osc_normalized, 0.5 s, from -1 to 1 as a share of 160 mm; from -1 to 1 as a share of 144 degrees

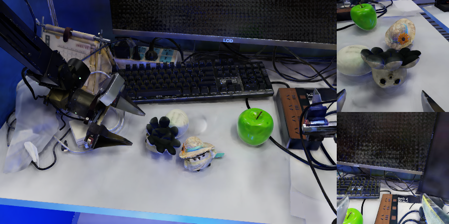R 249 -297 215, 99 7 9, 6 -99 11, 88. L 308 84 48, -12 -92 -37, -98 16 -7, 87. Camera -223 -42 565, 75 7 -66, 9 -100 0

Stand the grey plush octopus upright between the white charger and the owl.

[0.000, 0.000, 0.000, 0.000, 0.000, 0.000, -1.00, -0.111, -0.145, -0.053, -0.001, -0.034, 0.083, -0.74]
